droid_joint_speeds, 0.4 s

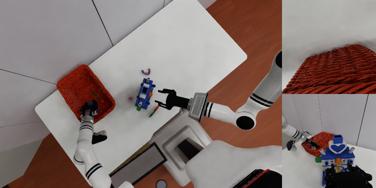R joints 64 87 -5 123 -23 -73 -61, 366 -16 182, 72 49 -50, 56 -83 -1, 43. L joints -44 -97 -87 -20 -79 37 51, 576 294 33, 61 -22 -76, 33 94 0, 39. Camera 381 80 825, 8 -6 -100, -61 -79 0

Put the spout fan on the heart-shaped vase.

[0.00, 0.00, 0.00, 0.00, 0.00, 0.00, 0.00, 0.30, 0.01, 0.00, 0.01, -0.02, 0.01, 0.00, -0.02, 0.38]
